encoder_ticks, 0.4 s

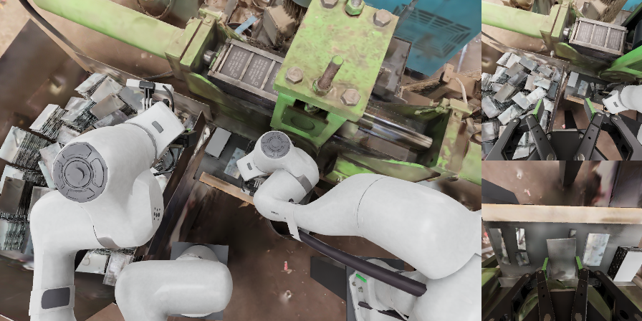R joints 58 17 -7 -132 3 151 -114, 339 108 61, 2 2 -100, 28 96 2, 57. L joints 4 -64 6 -161 0 126 11, 351 355 387, 49 -2 -87, -3 -100 0, 88. Camera 135 168 996, 25 2 -97, 8 -100 0
2709,2241,1967,545,2080,3761,750,57,2095,1325,2117,217,2053,3484,2168,88

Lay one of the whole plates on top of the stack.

2711,2361,1972,757,2074,3655,798,47,2095,1325,2117,217,2053,3484,2168,88
